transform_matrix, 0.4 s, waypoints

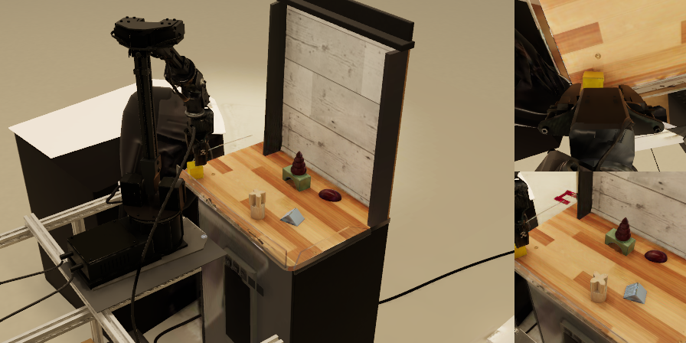R 193 175 60, 0 0 -100, -26 -96 0, 44. Camera -432 -883 775, 51 68 -53, 80 -60 0
matrix: 0.964 -0.264 0.000 0.193 -0.264 -0.964 -0.004 0.175 0.001 0.004 -1.000 0.060; gripper: 0.044

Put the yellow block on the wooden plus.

matrix: 0.953 -0.303 0.000 0.188 -0.303 -0.953 -0.004 0.183 0.001 0.004 -1.000 0.050; gripper: 0.045
